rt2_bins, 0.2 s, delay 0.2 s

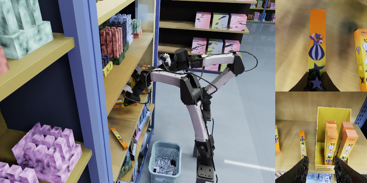R 333 -191 154, 94 -2 -34, 0 -100 5, 38. L 462 73 57, 57 20 -80, 40 -91 6, 13. Camera 147 1055 783, 21 -82 -53, -97 -24 0

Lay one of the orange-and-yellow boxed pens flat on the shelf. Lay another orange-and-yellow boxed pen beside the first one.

0 133 128 125 128 128 128 153 128 128 128 128 128 127 255
